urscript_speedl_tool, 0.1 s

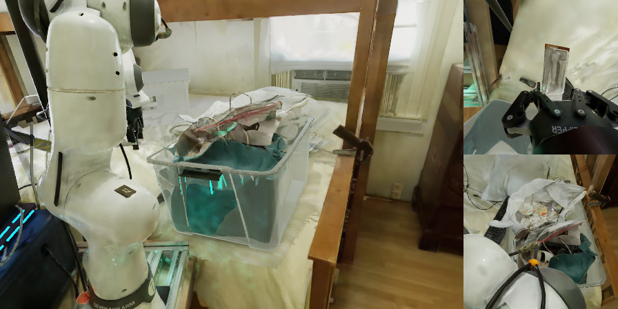R -378 441 992, -4 100 6, -2 -6 100, 61. Camera 657, -3 46 89, 100 6 0

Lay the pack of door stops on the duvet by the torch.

speedl(in_tool([0.012, 0.004, 0.115, -0.02, 0.00, -0.02]), a=5)
rq_move(192)
